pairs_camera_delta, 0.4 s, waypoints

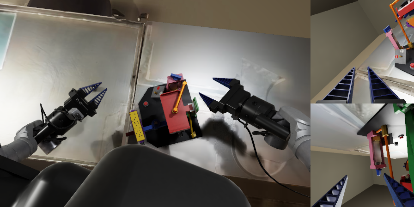R 196 -61 861, -63 -43 65, -69 69 -21, 79. L -195 -60 860, 78 -63 1, 57 72 40, 29. Camera 973, 0 -25 -97

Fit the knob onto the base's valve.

R: position x=+0 y=+0 z=+0 rotation rx=+0.0 ry=+0.0 rz=+0.0 grip=-1 | L: position x=-39 y=+17 z=+65 rotation rx=-18.8 ry=+3.4 rz=-20.5 grip=+1
